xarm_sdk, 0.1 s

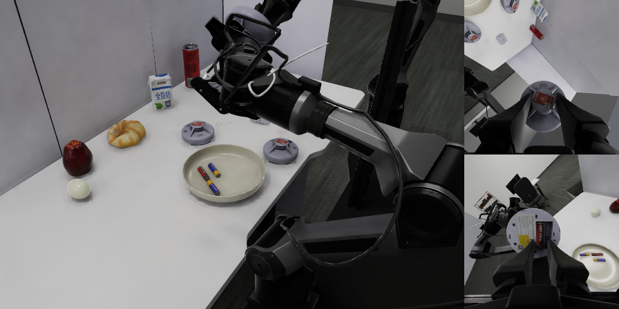R 188 60 398, 7 91 -40, 77 -31 -56, 22. L 187 119 394, 54 -83 -13, 65 30 70, 44. Camera -159 683 651, 43 -67 -60, -84 -54 -1
right.set_servo_cartesian([187.9, 60.1, 398.5, -125.8, -46.3, 23.1])
right.set_gripper_position(184)
left.set_servo_cartesian([186.6, 118.7, 393.7, 100.7, 44.5, 40.3])
left.set_gripper_position(371)

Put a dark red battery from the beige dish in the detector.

right.set_servo_cartesian([186.9, 58.5, 397.6, -126.1, -45.4, 23.7])
right.set_gripper_position(234)
left.set_servo_cartesian([188.2, 119.9, 394.8, 100.0, 44.8, 40.4])
left.set_gripper_position(172)
